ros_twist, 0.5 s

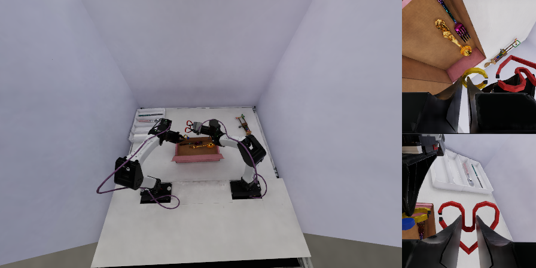R 372 71 215, 31 95 -3, 82 -25 52, 20. L 303 119 166, 39 -42 -82, 80 -28 53, 6. Camera -167 16 957, 54 -3 -84, -3 -100 1

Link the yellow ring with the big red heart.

right_twist: {linear: {x: -0.003, y: 0.002, z: -0.001}, angular: {x: 0.00, y: 0.00, z: 0.01}}
right_gripper: {position: 0.000}
left_twist: {linear: {x: 0.001, y: 0.000, z: 0.000}, angular: {x: 0.00, y: 0.00, z: 0.00}}
left_gripper: {position: 0.000}
